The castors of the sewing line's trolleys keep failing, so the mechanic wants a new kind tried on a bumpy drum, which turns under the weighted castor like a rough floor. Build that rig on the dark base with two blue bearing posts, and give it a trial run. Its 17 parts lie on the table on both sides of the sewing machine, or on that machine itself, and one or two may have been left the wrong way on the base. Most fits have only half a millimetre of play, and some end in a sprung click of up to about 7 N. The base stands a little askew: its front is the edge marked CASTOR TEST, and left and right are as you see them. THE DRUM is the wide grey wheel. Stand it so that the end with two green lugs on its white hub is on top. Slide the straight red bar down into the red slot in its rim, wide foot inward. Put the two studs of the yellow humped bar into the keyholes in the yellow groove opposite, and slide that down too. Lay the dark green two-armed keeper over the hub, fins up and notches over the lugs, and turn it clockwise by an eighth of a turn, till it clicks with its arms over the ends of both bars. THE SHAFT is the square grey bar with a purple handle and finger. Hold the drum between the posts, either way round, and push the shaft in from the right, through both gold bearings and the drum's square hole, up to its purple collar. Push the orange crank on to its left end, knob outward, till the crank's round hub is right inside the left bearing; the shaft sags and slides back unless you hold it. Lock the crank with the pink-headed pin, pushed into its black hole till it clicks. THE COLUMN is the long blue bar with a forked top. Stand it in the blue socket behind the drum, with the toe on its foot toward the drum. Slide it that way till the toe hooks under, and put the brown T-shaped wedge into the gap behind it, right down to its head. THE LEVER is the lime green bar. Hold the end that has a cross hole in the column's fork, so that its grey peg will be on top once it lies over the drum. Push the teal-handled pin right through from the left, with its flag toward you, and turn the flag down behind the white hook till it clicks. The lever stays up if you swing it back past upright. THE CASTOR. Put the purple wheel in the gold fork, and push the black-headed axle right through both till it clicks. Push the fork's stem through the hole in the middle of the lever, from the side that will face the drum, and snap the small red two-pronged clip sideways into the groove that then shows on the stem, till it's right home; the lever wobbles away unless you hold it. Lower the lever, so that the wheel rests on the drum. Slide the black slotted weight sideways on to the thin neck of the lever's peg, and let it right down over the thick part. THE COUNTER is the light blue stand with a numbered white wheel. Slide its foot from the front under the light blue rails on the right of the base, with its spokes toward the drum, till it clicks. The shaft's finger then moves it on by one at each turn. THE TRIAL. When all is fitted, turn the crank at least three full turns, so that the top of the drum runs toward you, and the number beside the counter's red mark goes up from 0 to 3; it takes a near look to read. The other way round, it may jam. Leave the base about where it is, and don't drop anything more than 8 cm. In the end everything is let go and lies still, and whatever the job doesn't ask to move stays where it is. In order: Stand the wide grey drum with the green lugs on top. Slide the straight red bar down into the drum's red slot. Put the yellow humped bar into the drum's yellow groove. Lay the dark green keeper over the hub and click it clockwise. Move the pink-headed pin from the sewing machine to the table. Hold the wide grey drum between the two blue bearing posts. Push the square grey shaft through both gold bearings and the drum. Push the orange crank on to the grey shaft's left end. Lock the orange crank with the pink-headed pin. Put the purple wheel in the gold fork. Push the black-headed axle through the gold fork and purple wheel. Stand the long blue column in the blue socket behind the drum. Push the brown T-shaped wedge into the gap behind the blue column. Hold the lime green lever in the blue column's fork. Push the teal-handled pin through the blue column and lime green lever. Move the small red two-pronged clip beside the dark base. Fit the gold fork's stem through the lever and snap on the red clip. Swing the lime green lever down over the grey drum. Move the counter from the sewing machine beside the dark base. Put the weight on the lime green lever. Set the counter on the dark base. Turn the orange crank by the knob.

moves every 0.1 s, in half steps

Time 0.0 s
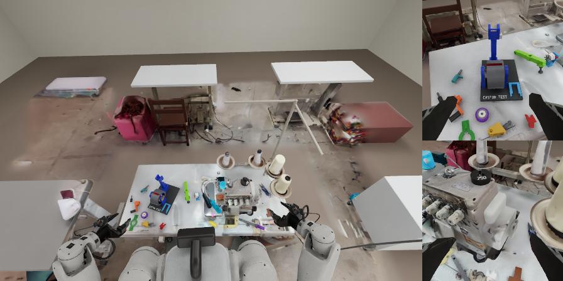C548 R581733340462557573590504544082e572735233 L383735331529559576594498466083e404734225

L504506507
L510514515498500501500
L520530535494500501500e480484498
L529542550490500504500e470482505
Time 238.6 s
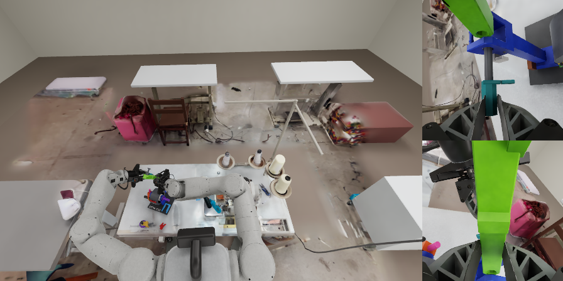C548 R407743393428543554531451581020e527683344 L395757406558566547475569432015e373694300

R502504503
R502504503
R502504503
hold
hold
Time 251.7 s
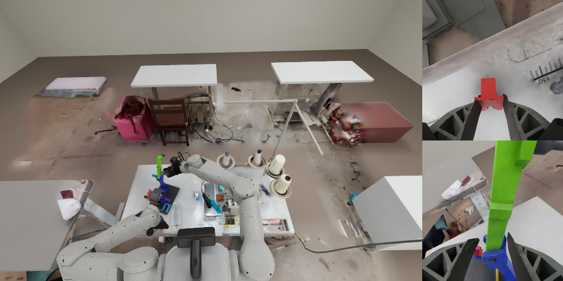C548 R418742402413547512532536588035e536697344 L417802337504599510408500540026e367701278

L502500499499500498488
L500500500500500500488
hold
hold
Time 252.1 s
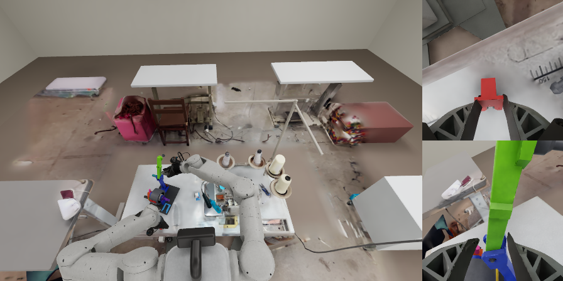C548 R418742402413547512532536588035e536697344 L417802337504599510408500540026e367701278

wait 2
L502486499
L502474499
L508464509503482501490
L514464515503466501490
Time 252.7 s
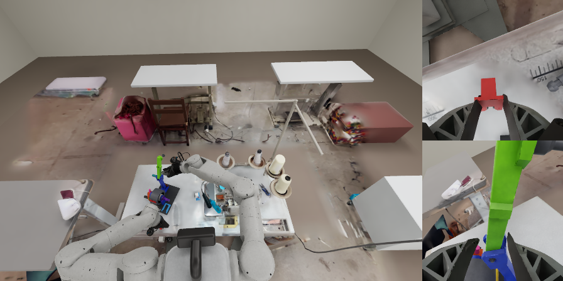C548 R418742402413547512532536588035e536697344 L418797336503599510405500531026e367700279

L531476519502446499490
L541488524502428499490
L550496523500420500490
L553496524500418500490
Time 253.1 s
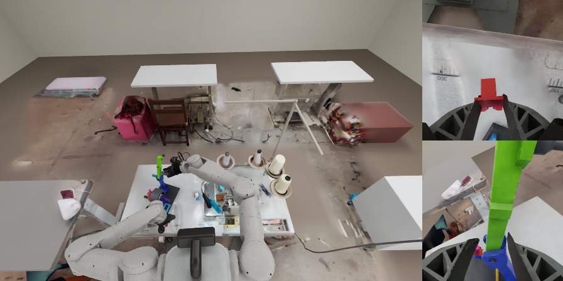C548 R418742402413547512532536588035e536697344 L424795340498599510401499485026e369705284

L555496524502416499490
L555496524502416499490
L552496522501422497490
L549498521501428497490
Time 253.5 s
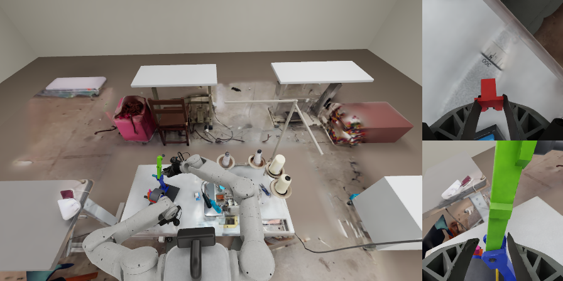C548 R418742402413547512532536588035e536697344 L435795344491599507434499425026e377717294

L537508517501446497490
L527516514502462499490
L511524507500480500490
L507530503e504490518
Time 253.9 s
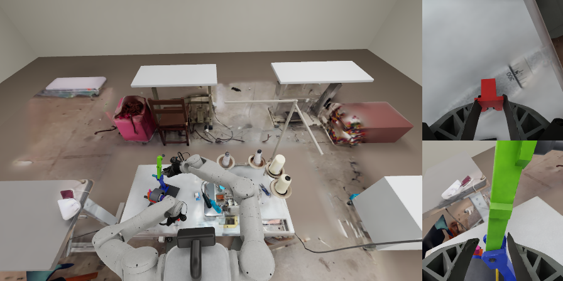C548 R418742402413547512532536588035e536697344 L440799346491600505453500412026e381721299

L500522500e497478518
L493504507
L495500508
L498504504
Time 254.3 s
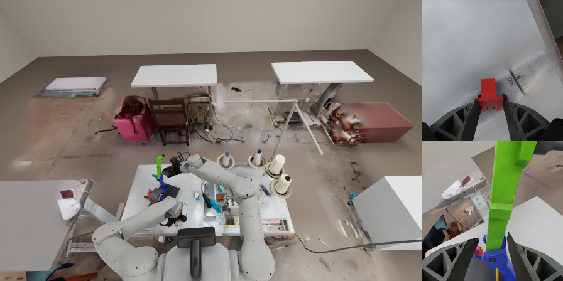C548 R418742402413547512532536588035e536697344 L440801346491599505453500412026e381719301

L498506504e499482513
L499506503e498478515
L495498508
L494498506
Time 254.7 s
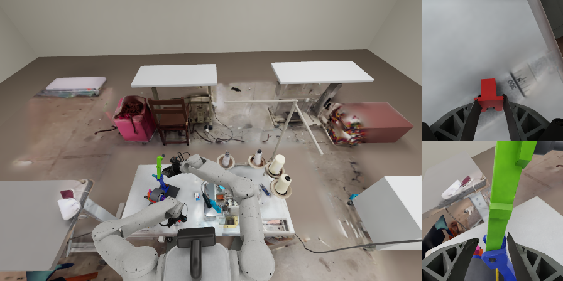C548 R418742402413547512532536588035e536697344 L440802346491600504453500412026e381716302

L496498505
L498500504
hold
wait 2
L498500501500500500514
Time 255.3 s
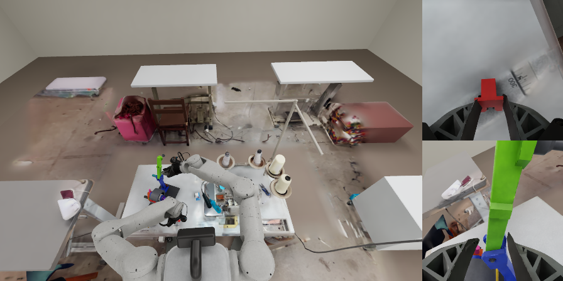C548 R418742402413547512532536588035e536697344 L439802346491599505453500412027e380716302

L498500501500500500514
L500500500500500500511
hold
hold
